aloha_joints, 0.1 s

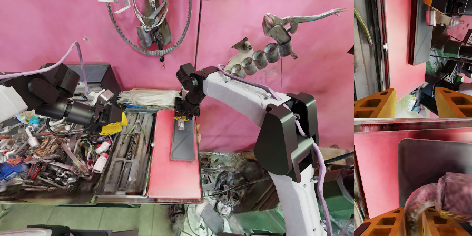R joints 31 135 120 -59 -14 33, 426 -3 81, 10 35 -93, 3 -94 -35, 15. L joints -2 88 73 -62 46 -14, 300 181 201, 14 -73 -67, 5 -67 74, 38. Camera 57 1 557, 61 1 -79, 1 -100 -1
[-0.033, 1.529, 1.273, -1.078, 0.807, -0.246, 0.40, 0.545, 2.355, 2.100, -1.033, -0.244, 0.573, 0.16]

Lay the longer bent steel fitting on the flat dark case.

[-0.030, 1.545, 1.276, -1.095, 0.806, -0.239, 0.40, 0.540, 2.353, 2.114, -1.038, -0.223, 0.582, 0.00]
